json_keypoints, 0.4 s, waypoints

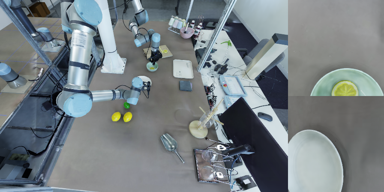R 335 -403 82, -1 50 -87, 2 -87 -50, 32. L 460 -49 98, 0 0 -100, -92 -40 0, 13. Camera 423 -1134 997, -4 58 -81, 100 7 1
{"right": {"points": [336.4, -463.3, 186.5, 334.3, -380.9, 95.4, 335.5, -425.8, 69.6]}, "left": {"points": [460.2, -49.8, 218.1, 445.2, -55.9, 98.1, 475.3, -42.8, 98.2]}}

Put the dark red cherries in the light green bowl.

{"right": {"points": [336.3, -463.2, 186.5, 334.2, -380.8, 95.5, 335.4, -425.9, 69.5]}, "left": {"points": [457.6, -54.8, 210.2, 448.2, -58.3, 90.2, 466.8, -50.2, 90.2]}}
